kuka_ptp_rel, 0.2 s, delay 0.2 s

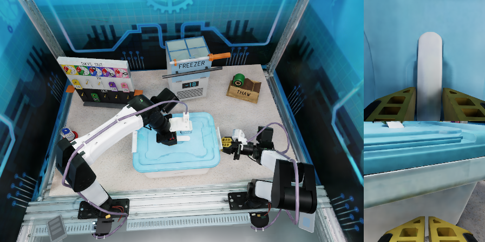R joints -12 70 14 4 -80 -51, 214 -183 116, 32 94 -13, 95 -32 1, 0. L joints -48 94 91 -69 15 38, 212 10 195, 1 -38 -93, -100 -3 0, 24. Camera -183 2 945, 53 -3 -85, -5 -100 0

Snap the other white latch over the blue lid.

R: PTP_REL {A1 0.31, A2 -2.34, A3 1.55, A4 -2.32, A5 0.21, A6 1.49}
L: GRIP(10.2)
